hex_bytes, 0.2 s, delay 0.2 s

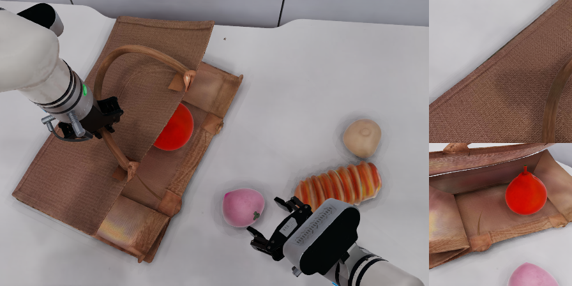R 84 834 148, -51 72 47, 69 1 72, 55. L -167 778 275, 9 99 9, 89 -12 43, 13. Camera 937, 0 95 31, 100 0 0

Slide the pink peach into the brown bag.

7138008DE8017F2815000800800800800800800FFF
